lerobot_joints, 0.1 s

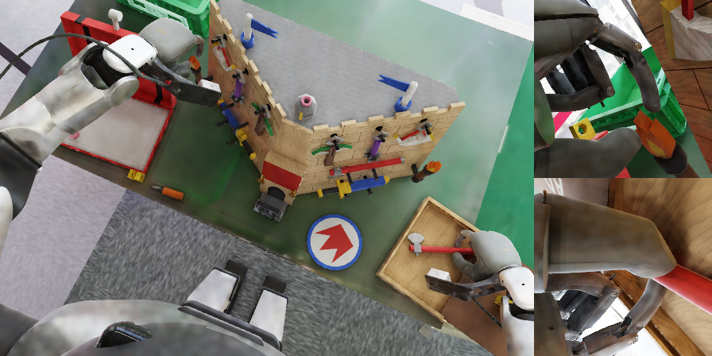R joints -28 -49 48 -58 57 -5 -24, 403 -423 13, -5 -7 -100, 95 30 -7, 12, tips 97 104 120, 78 139 116, 44 105 59, 26 112 67, 5 111 69. L joints -48 34 -47 -78 -41 -31 13, 548 279 188, 19 9 -98, -93 32 -15, 22, tips 46 -105 136, 37 -151 130, 12 -108 69, -7 -113 76, -29 -111 74. Camera 183 -33 974, 22 9 -97, 36 -93 0
{"right_j1.pos": -28.2, "right_j2.pos": -48.6, "right_j3.pos": 48.0, "right_j4.pos": -58.1, "right_j5.pos": 56.6, "right_j6.pos": -4.7, "right_j7.pos": -23.8, "right_grip.pos": 13, "right_thumb_x.pos": 96.7, "right_thumb_y.pos": 103.8, "right_thumb_z.pos": 119.8, "right_index_x.pos": 78.2, "right_index_y.pos": 139.2, "right_index_z.pos": 116.2, "right_middle_x.pos": 44.2, "right_middle_y.pos": 104.8, "right_middle_z.pos": 59.5, "right_ring_x.pos": 25.9, "right_ring_y.pos": 111.9, "right_ring_z.pos": 67.1, "right_little_x.pos": 4.9, "right_little_y.pos": 111.4, "right_little_z.pos": 69.4, "left_j1.pos": -48.3, "left_j2.pos": 33.9, "left_j3.pos": -47.0, "left_j4.pos": -77.8, "left_j5.pos": -41.4, "left_j6.pos": -31.4, "left_j7.pos": 12.6, "left_grip.pos": 24, "left_thumb_x.pos": 46.4, "left_thumb_y.pos": -105.5, "left_thumb_z.pos": 135.8, "left_index_x.pos": 37.3, "left_index_y.pos": -151.4, "left_index_z.pos": 129.8, "left_middle_x.pos": 11.9, "left_middle_y.pos": -107.9, "left_middle_z.pos": 69.2, "left_ring_x.pos": -7.1, "left_ring_y.pos": -113.0, "left_ring_z.pos": 75.6, "left_little_x.pos": -28.9, "left_little_y.pos": -110.5, "left_little_z.pos": 74.2}

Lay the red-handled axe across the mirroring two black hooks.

{"right_j1.pos": -29.9, "right_j2.pos": -47.9, "right_j3.pos": 49.1, "right_j4.pos": -55.4, "right_j5.pos": 58.1, "right_j6.pos": -7.7, "right_j7.pos": -28.2, "right_grip.pos": 0, "right_thumb_x.pos": 96.8, "right_thumb_y.pos": 103.5, "right_thumb_z.pos": 119.9, "right_index_x.pos": 78.2, "right_index_y.pos": 139.2, "right_index_z.pos": 116.2, "right_middle_x.pos": 44.2, "right_middle_y.pos": 104.8, "right_middle_z.pos": 59.4, "right_ring_x.pos": 25.9, "right_ring_y.pos": 111.9, "right_ring_z.pos": 67.1, "right_little_x.pos": 4.9, "right_little_y.pos": 111.4, "right_little_z.pos": 69.4, "left_j1.pos": -48.3, "left_j2.pos": 33.9, "left_j3.pos": -47.0, "left_j4.pos": -77.8, "left_j5.pos": -41.4, "left_j6.pos": -31.4, "left_j7.pos": 12.6, "left_grip.pos": 29, "left_thumb_x.pos": 46.4, "left_thumb_y.pos": -105.5, "left_thumb_z.pos": 135.8, "left_index_x.pos": 37.3, "left_index_y.pos": -151.4, "left_index_z.pos": 129.8, "left_middle_x.pos": 11.9, "left_middle_y.pos": -107.9, "left_middle_z.pos": 69.2, "left_ring_x.pos": -7.1, "left_ring_y.pos": -113.0, "left_ring_z.pos": 75.6, "left_little_x.pos": -28.9, "left_little_y.pos": -110.6, "left_little_z.pos": 74.2}
